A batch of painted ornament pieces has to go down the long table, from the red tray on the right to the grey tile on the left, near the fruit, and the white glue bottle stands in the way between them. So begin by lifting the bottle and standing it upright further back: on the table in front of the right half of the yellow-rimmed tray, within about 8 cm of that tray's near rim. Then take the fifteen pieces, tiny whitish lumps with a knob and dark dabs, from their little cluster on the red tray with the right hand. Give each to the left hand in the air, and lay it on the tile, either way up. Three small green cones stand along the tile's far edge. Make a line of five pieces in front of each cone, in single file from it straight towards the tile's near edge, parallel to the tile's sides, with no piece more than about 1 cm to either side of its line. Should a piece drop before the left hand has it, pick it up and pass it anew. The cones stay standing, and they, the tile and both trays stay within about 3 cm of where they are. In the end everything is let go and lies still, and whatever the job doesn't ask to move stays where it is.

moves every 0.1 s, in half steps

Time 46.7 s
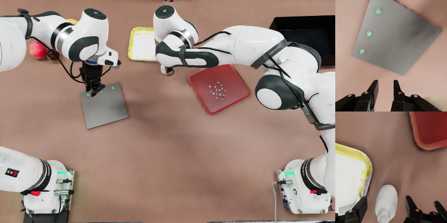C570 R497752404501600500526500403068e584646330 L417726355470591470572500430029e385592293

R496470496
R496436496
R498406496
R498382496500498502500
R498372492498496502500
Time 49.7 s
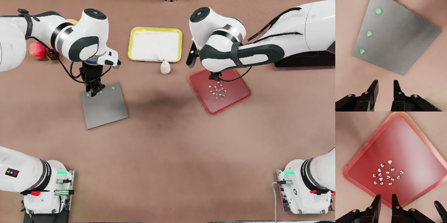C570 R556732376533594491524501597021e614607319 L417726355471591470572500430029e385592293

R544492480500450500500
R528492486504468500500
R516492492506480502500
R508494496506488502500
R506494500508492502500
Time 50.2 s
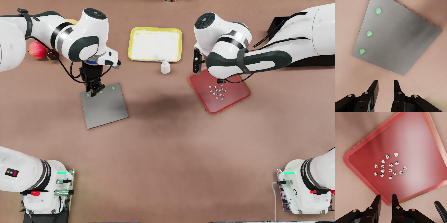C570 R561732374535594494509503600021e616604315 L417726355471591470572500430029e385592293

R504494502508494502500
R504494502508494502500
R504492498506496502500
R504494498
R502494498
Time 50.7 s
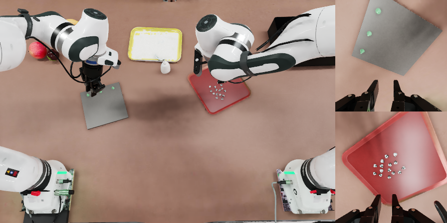C570 R561731374534594497506501600021e617603314 L417726355471591470572500430029e385592293

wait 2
R498504502
R498504502
R498504502
R498504502
R498504502
R496504502
R496504502
R498506506498502494500
R498510510498504490500
R498518522496506474500
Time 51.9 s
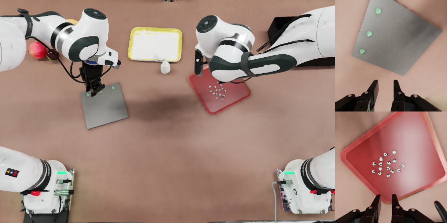C570 R562731374536593498506499600021e616604314 L417726355471591470572500430029e385592293

R496526534494510458500
R490546546492512446500
R484566556490516440500
R482584552490514448500
R484594546490514456500
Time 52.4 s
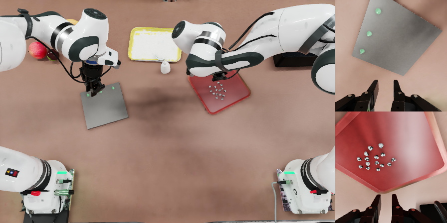C570 R564738381562578493512499599021e604620328 L417726355471591470572500430029e385592293

R486584530494510470500
R490562520496508482500
R492532510498504490500
R494508506500502494500
R496492504500500494500
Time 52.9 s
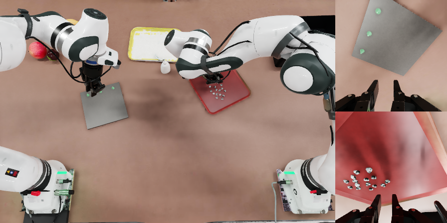C570 R562751384568573489515501599021e596635335 L417726355471591470572500430029e385592293

R498486502500500494500
R498488500500500494500
R498490498500500494500
R500490496500500494500
R500490496500500494500
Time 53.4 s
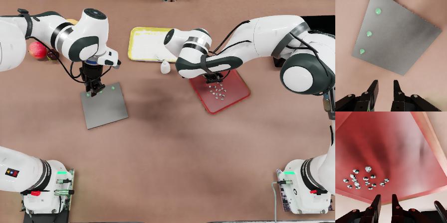C570 R562750384568572489515501599021e596635334 L417726355471591470572500430029e385592293

R498492498
R498496498
hold
hold
R500504500
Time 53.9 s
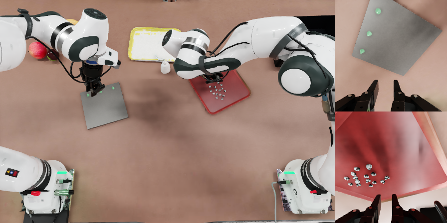C570 R562749384570571490515500599021e595636334 L417726355471591470572500430029e385592293

R500504500
hold
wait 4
R500502496
R500506496
R502518496496500500500
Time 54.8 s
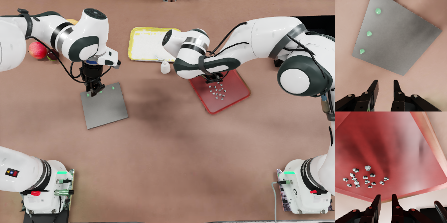C570 R562750385570571489515500599021e595637334 L417726355471591470572500430029e385592293

R502528496
R502536498494500502500
R502538500
R500534504
R498530506
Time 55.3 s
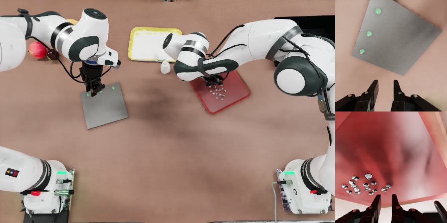C570 R563755383571570487516502599021e594640335 L417726355471591470572500430029e385592293

R496524508
R496522508
R496520508
R496520508
R496516508
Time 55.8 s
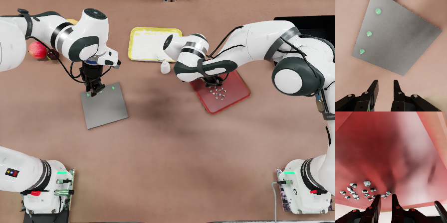C570 R563757383570570487516503599021e594641336 L417726355471591470572500430029e385592293

R496514508
R496510508
R496508508
R496508508
R496508508
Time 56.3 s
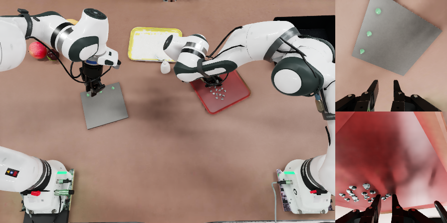C570 R563758384570570487516503599021e594642336 L417726355471591470572500431029e385592293

R498506506
R500504504
R500502504
R500502504
R500502504
R500502504
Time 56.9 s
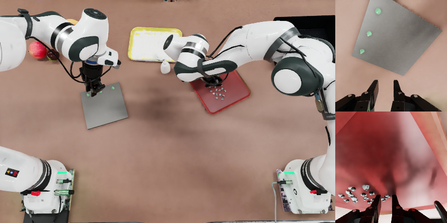C570 R563758384569571487516503599021e594642336 L417726355471591470572500431029e385592293

R500502504
R500502504
R500502504
R500502502
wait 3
R500502500500500500479
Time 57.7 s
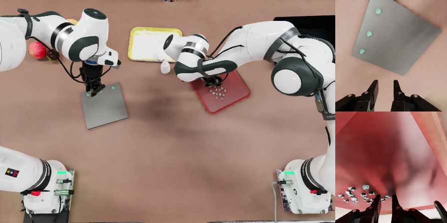C570 R563758384569571487516503599021e593642336 L417726355471591470572500431029e385592293

R500502500500500500479
R500502500500500500479
R500502492498500498492
R500498492498500498492
R500494492498500498492
R496470492 L506500502498500498500
R492446490498500500492 L512498504498498496500
R468412486500500512492 L534492510490496482500
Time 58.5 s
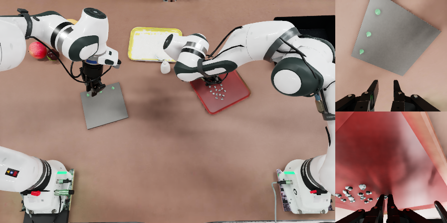C570 R562757386569572489514502599008e594640335 L419725355472591469573499431029e385592294

R446380482500500526492 L554486516482492470500
R412368469502500550492 L578480528468490450500
R394368457500500568492 L592480539460488438500
R386376449502498582492 L602484549452486426500
R388386443501498590492 L606488553448484420500
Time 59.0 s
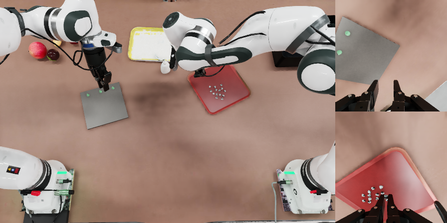C570 R540741386542591493510503600008e601626331 L433718356503588452573465441029e384594299

R390398441501496594492 L610492555448484418500
R394406439503496594492 L612496555449484416500
R392414441503496592492 L616496553449482416500
R388418441503496592492 L616496551449482416500
R386422445503496590492 L614496549450484418500
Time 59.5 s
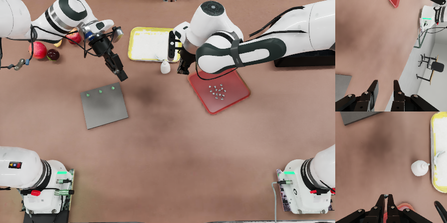C570 R509723379469595498501502600008e619609323 L457712364556546431540412474029e382608324

R384426451503496588492 L612496547452484420500
R398438459500498574492 L598500541458486432500
R404450465496498564492 L584504535466488442500
R426466476492498544492 L560510524478492462500
R444476484490500530492 L544512518488496476500
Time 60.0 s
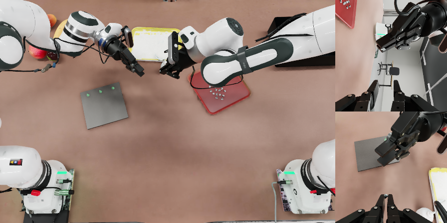C570 R493714374435576502498496600008e626612329 L473709369571505430505400498029e379626341

R464482490490500516492 L532512510494498488500
R476478494492500510492 L528510506
R482474496492500506492 L524512502
R486474494492500504492 L522518500
R488478494492500504492 L518522500
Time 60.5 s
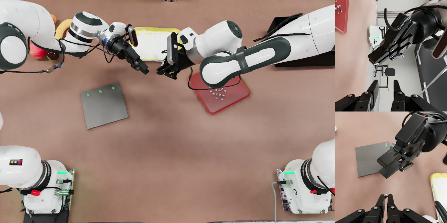C570 R490714373430572501498496600008e627616333 L478707371572499431499400500029e380630343

R490480492492500504492 L516526500
R490480492492500504492 L512528500
R492484494492500502492 L512530498
R496490496494500500492 L510530498
L510528498
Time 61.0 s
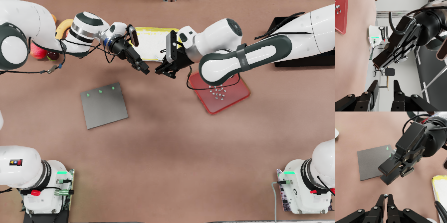C570 R488712373429571499498499600008e628616333 L479707371572499430498400500029e380630343

L510526500
L508522502
L504514504
L500506504
hold
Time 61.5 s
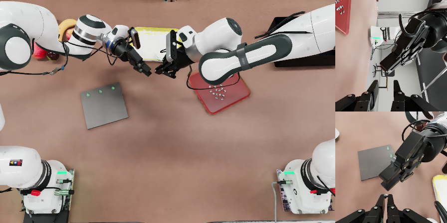C570 R488712373429571499498500600008e628616333 L480711371572499431499400501029e381633344

L496498500
hold
L498498496
L498498496
L498498496
L498496498
L498496498
L498496498
L498496498
L498496498
L498498498
L498498496
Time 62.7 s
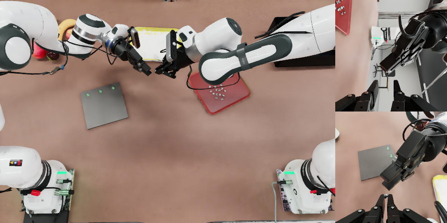C570 R488712373429571499498500600008e628616333 L480710371572500431500400500029e381632344

L498500496
L498500496
L498500496
L498500496
L500500496
L502500496
L508498496
L516498496
L524496498
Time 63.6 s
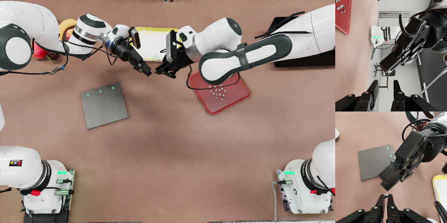C570 R488712373429571499498500600008e628616333 L481710370572500430500400501029e382632344

L530496500
L534496502
L534496506
L528496508
L522496510
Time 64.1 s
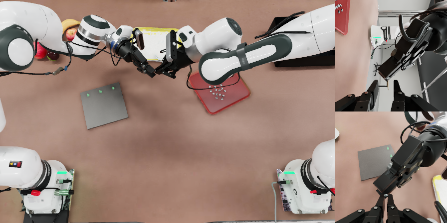C570 R488712373429571499498500600008e628616333 L485710369571500430501400501029e384632344

L516498512
L514498514
L512498514
L512496514
L512496514
L510496512
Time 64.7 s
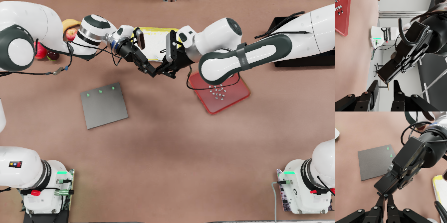C570 R488712373429571499498500600008e628616333 L486710369572500430501400500029e384632344

L506498510
L504500506
L500502506
L500502504
L500504504
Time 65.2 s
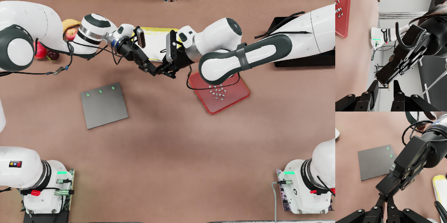C570 R488712373429571499498500600008e628616333 L486709370572501431501400500029e384632344

L500504502
L502504500
hold
hold
hold
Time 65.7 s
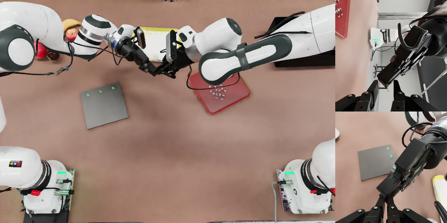C570 R488712373429571499498500600008e628616333 L487710370572500431500400501029e384633344

hold
hold
hold
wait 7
L496500498500502502471
L496500498500502502471
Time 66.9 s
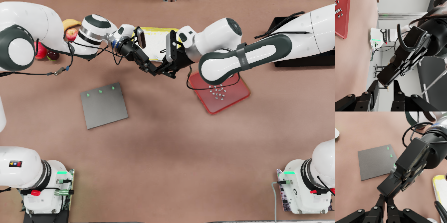C570 R488712373429571499498500600008e628616333 L487710370572500431500400501029e384633344

L496500498500502500471
L496500498502502500485
L498500498502502500486
L496500498502502500486
L494500498
L490500498
R500502498500500500514 L490500498
L490500498
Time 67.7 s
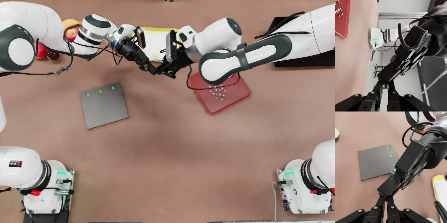C570 R488712373429571499498500600008e627616333 L487710370572500431500400501014e384633344

L490500498
R500500500500500502490 L492502498502500500491
L494504498502500502491
L494504498502500502491
R500498500500500500513 L496502500
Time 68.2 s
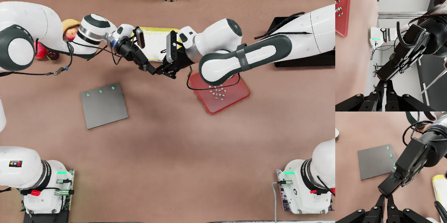C570 R488712372429571499498500600009e628616333 L485710370572500431500400501009e383633344

R500498500500500500514
R516502500500500500513 L482504496
R532504500 L468506494
R574516500498500488500 L428516490506504512491
R610526501498502476500 L396524483512506520491
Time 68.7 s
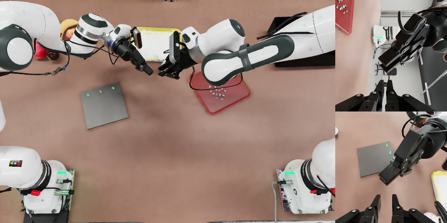C570 R493714373431572499499500600022e629614331 L480712371571503429504400499009e382632344

R648538499496502452500 L362534477522512540491
R672544495496504432500 L344538473530516554491
R686546495497508412500 L336538467536520568491
R692542499499510400500 L338540467540522578491
R690540503503512396500 L344546465543522584491
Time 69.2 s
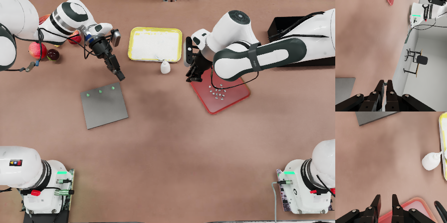C570 R525726372469595494501507600022e627603318 L448721368551541425538410477009e379618334

R682536509503512396500 L348550463545524586491
R674550513501510400500 L352558461545524586491
R670568517497510400500 L350564461545524584491
R652588521495510402500 L356576461545522584491
R632606523495510404500 L360586463544522582491
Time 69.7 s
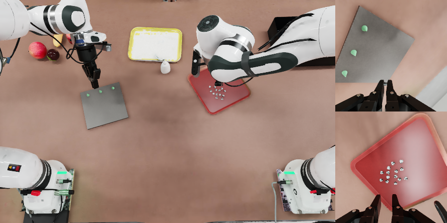C570 R560733370534594494510503599022e618604316 L416733364502578437571455446009e384605320

R590610523495508414500 L388586465542522576491
R558606524494508424500 L414584469538522568491
R528586526496506444500 L454568478532516552491
R510564528500504460500 L480552484524512538491
R504538528502502474500 L494534494516506522491
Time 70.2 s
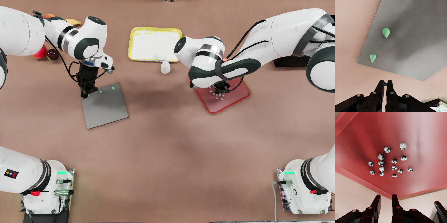C570 R569748370565575487516504599022e604622330 L402745359463582456572496431009e389602315

R504518528504500482500 L498526500510502510491
R508506526506498488500 L500522504506498504491
R510504522506498490500 L500520504
R512506520506496490500 L502518502
R512506518506496490500 L504518500
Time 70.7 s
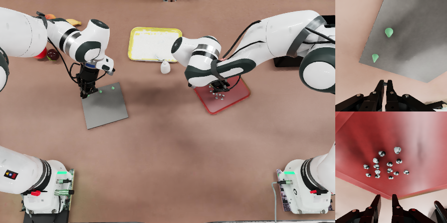C570 R569748372568573488516502599022e602625331 L401746360460582458572499430009e390603315

R508508512504498492500 L506518500
R502510508502500494500 L506516498
R500510504 L504514498
R498508504 L502508500
R500502502
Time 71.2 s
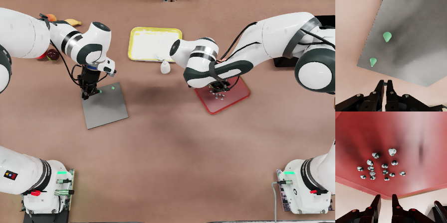C570 R570750373570570489515500599022e601628332 L402749359460582459572500431009e391603315

hold
R500496500 L500496504
R500496498 L500496502
R502496498 L502496502
R502496498 L502496502
R502496498 L502496502
R502496498 L502496502
R502496498 L502496502
R502496498
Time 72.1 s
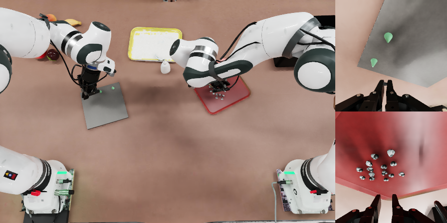C570 R569750373570571489516500599022e601628333 L402749360460582459572501431009e391603316

R502496498
R502496498
R502496496
R502498496
R502500496
R502504496 L500502498
R502508496 L500504498
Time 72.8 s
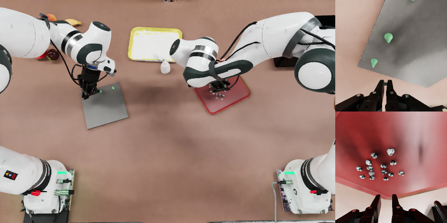C570 R570750373570570489516500599022e601628332 L402749360460582459572501431009e391603316

R502518496496500502500 L500512498
R500526498 L500520498
R500536500 L500530498
R498544502494500502500 L500538498
R496546504 L500540498
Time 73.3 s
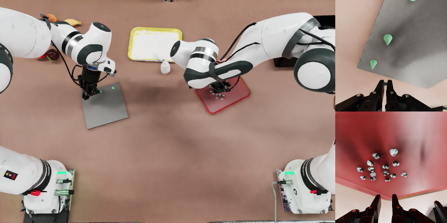C570 R571751372571570488516501599022e601628333 L402750360460582459572500431009e391604316

R494546506 L500538500
R490542508 L500536500
R488538512 L500532502
R488536512 L500530504
R488534514 L498528504
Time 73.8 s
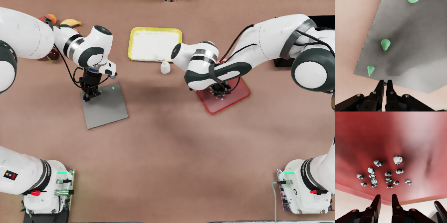C570 R571755371571570487516503599022e600630334 L402753359460582459572500430009e392605318

R488532514 L498526504
R488528516 L498522504
R486526516 L498520504
R486524516 L498518506
R486524516 L500518506
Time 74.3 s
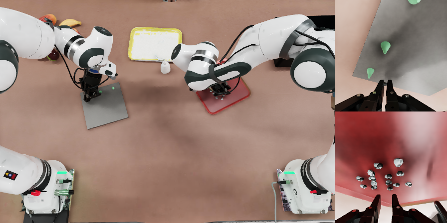C570 R571756371570570487516503599022e600631334 L402755359460582459572500430009e392606319

R486524516 L500516504
R488522514 L500512504
R492516510 L500506502
R496508506
R498502504
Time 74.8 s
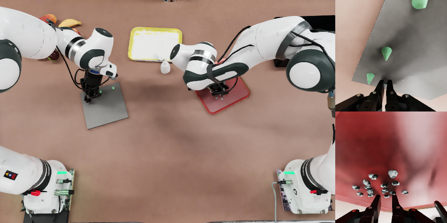C570 R570758373570570487516503599022e599633335 L402757359460582459572500431009e393607321

hold
hold
hold
hold
hold
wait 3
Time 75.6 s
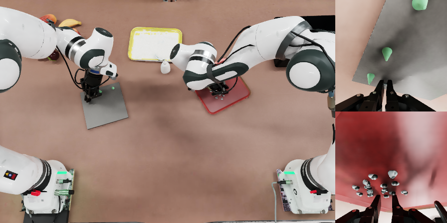C570 R570758373570570487515503599022e599633335 L402757360460582459572500431009e393607321

R500502500500500502478 L498496498500500500514
R500502500500500502478 L498496498500500500508
R500502498500500502479 L498496498500500500508
R500502492500500500492 L498496498
R500498492500502500492 L498490498
